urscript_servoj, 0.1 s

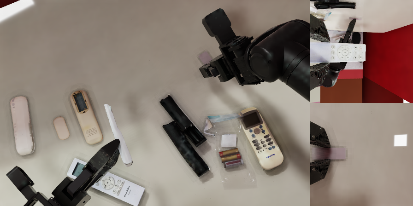R joints -31 -37 42 -73 -62 52 -16, 492 -283 18, 37 7 -93, 18 -98 0, 24. L joints 3 33 -24 -88 98 40 -30, 352 16 192, 43 -90 0, 0 0 100, 40. Camera 154 16 1181, 25 -10 -96, -38 -92 0
servoj([-0.5429, -0.6379, 0.7394, -1.2745, -1.0862, 0.9103, -0.2853]) # right
rq_move(191) # right
servoj([0.0597, 0.5837, -0.4232, -1.5379, 1.7105, 0.6911, -0.5156]) # left
rq_move(146) # left

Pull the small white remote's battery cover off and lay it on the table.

servoj([-0.5451, -0.6407, 0.7389, -1.2669, -1.0843, 0.9079, -0.2790]) # right
rq_move(220) # right
rq_move(255) # left
